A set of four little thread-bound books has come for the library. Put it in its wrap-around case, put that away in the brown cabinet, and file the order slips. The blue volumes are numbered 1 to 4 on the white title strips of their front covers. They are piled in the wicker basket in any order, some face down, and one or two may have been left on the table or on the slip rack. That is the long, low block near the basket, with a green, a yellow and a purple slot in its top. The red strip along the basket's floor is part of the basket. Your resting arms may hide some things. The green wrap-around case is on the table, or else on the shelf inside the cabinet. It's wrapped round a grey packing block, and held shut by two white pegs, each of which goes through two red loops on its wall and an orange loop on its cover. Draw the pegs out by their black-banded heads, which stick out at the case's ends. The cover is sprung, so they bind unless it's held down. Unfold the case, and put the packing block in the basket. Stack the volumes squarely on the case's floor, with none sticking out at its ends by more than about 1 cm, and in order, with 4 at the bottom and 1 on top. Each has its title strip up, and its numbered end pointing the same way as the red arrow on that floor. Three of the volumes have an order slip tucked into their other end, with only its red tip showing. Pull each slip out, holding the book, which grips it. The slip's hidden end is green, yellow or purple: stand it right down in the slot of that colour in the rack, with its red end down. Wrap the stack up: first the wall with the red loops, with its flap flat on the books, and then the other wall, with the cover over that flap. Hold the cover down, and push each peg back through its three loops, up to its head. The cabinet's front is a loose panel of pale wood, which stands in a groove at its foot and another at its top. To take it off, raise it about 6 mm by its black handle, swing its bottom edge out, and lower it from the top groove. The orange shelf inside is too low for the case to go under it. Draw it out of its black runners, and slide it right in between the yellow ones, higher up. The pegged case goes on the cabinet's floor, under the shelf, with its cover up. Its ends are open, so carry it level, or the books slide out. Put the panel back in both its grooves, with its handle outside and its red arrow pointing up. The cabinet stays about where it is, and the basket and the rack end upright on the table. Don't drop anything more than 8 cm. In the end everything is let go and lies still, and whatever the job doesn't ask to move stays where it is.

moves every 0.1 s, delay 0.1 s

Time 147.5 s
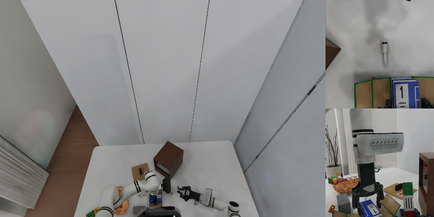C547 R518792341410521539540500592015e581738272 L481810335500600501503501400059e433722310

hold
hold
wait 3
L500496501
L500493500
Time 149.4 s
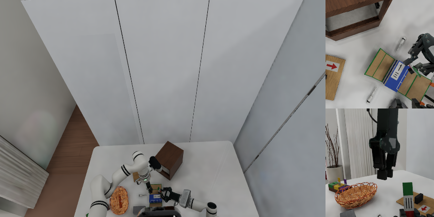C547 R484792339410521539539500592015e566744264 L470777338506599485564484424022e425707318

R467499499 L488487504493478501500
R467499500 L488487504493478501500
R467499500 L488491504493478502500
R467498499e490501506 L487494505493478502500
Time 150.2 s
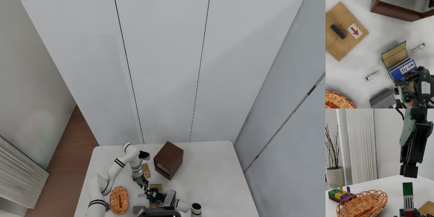C547 R465791339410521539540500592015e560746266 L464776340512596476590479461022e423705319

R501501500 L504518498
Re510498507 L504518498
Re510498507 L503511498500500500479
R503501503 L501504499500500500479
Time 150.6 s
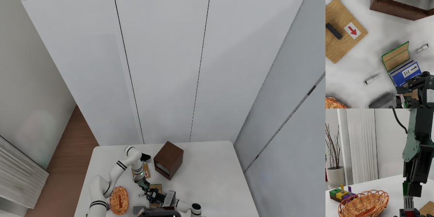C547 R465791339410521539539500592015e561745267 L465782339512596475590479461012e424708318

L500500500500500500489
R498500498
hold
hold
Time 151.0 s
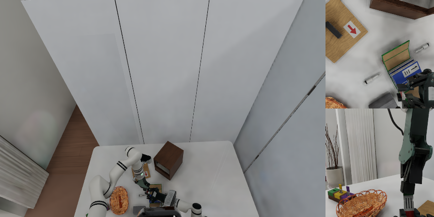C547 R466792339410521539540500592015e561745267 L465782339511596475590479461002e424708318

hold
hold
hold
hold
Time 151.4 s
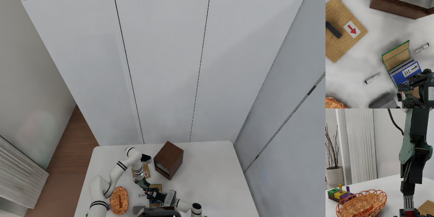C547 R466792339410521539540500592015e562745268 L465782339512596475590479461002e424708318

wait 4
R500500500500500500516
R500500500500500500516
R500500500500500500512
L500500498
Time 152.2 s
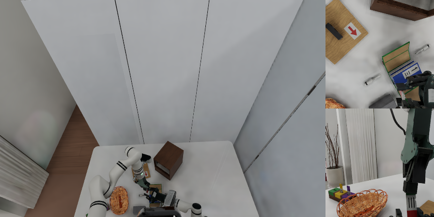C547 R465792339410521539539500592029e562745267 L465782340512596476590479461002e424708318

L500500498
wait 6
R505499498
R510498496
R513498494
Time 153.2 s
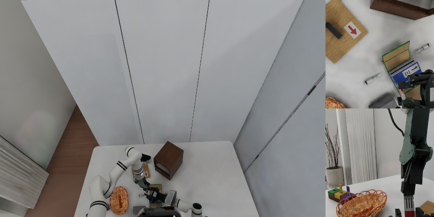C547 R467791338410521539540500592029e564745267 L465782339512596475590479461002e424708318

R513499494
R520502497499498493496 L487497496501502500499
R527505501498497487500e546484515 L475494492502505501499
R546509508499495476500e570463541 L453492486502507502499
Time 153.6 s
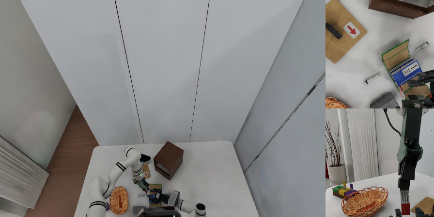C547 R473790336411528536537500593026e575738272 L461780338510597477588480457002e419709316

R560512511497493468500 L441489482503510503499
R567510517501491465500 L432491479503509504499
R547503520505493478500e526434563 L459495488502505502499
R545496527506492479500e501429556 L458496487502505502499e465489483
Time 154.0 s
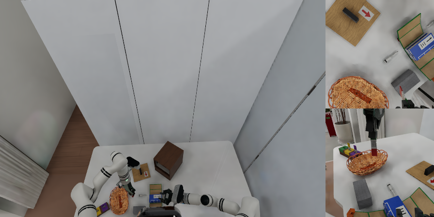C547 R493794339425561526527493596026e594713297 L440777331504598479583485446002e402708309

R550506508496491473500 L449496484503510502499e457485475
R562502516499485467500e488434541 L432499479502510504499
R559495528500485470500e490463519 L433503479503510504499
R562507507492487470500 L433505478503509504499
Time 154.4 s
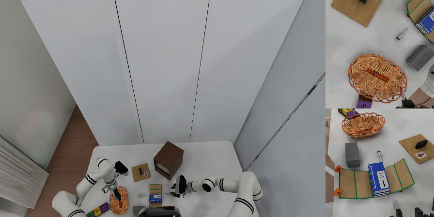C547 R514797343452587511508492599026e591692313 L418776324498599483572490431002e388705297

R549507501492490476500 L433509479502509505499
R531501505495492483500 L434512479502509505499
R514501500497496491500e493507504 L436515478502509504499
R502500499499499497500e502512498 L435518477502509504499
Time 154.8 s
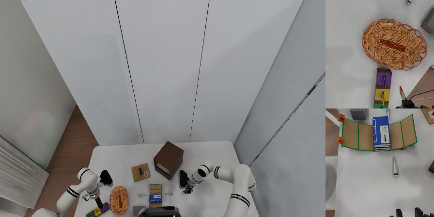C547 R529798345476597500497499600026e586688318 L393781316491599488560496420002e377702280

R501503496 L444522480502507504499
R502504495 L452525483501505504499
R499501499 L474528490500503502499
L490530495
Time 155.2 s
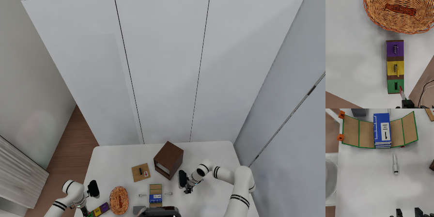C547 R530799344476597499497500600026e586690317 L374791309485598490553500415002e373701268

L501519500
L500506500
hold
hold
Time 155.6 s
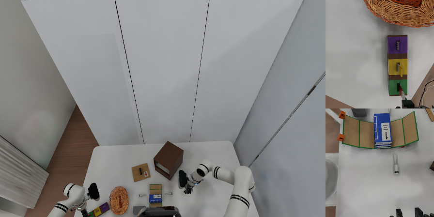C547 R530799343476597499497500600026e586690317 L374796309485598490553499415002e374704267

hold
L499502501
L499504501
L500506501
L500506501
L500506501
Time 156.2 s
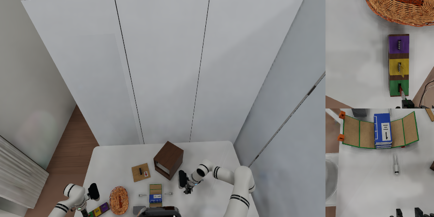C547 R530799343476597499497500600026e586690317 L374797309485598490553499415002e374705267

L500506500
L501506500
L501506500
L500506500
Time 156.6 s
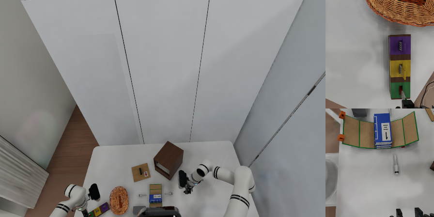C547 R530799343476597499497500600026e586690317 L374800310485598490553500415002e375706267

L500505500
L500505500
L500506500
L500506500
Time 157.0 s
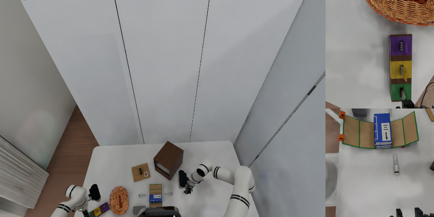C547 R530799343476597499497500600026e586690317 L374802310485598490553500415002e375707267

L500506500
L500506500
L500506500
L501506500
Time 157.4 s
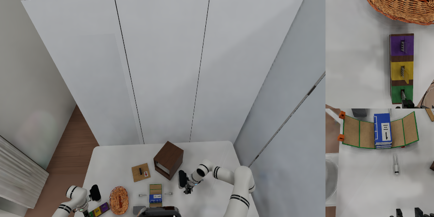C547 R530799343476597499497500600026e586690317 L374804309485598490553500415002e376709267

L501506500
L500503501501500500514
L500501501501500500514
L500500500500500500512
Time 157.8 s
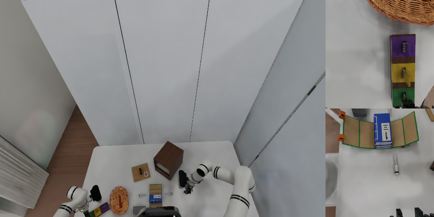C547 R530799343476597499497500600026e586690317 L374806310485599491553500415012e376709267

hold
hold
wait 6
L500496500
L500491500
